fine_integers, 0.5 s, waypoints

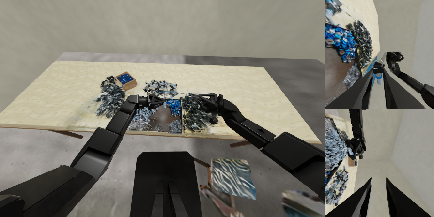R 485 -156 247, 29 92 26, -9 -24 97, 31. L 522 23 160, 10 -98 -15, -7 -16 98, 22. Base. Camera 216 24 614, 50 0 -87, -1 -100 0
48470,-15570,24667,2662,17535,22830,3078,52166,2289,15961,17271,197,1388,2217,0,0,0

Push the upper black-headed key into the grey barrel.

47719,-16369,24956,2689,17608,22639,3198,52357,3189,13073,20734,-197,1152,0,0,0,-20
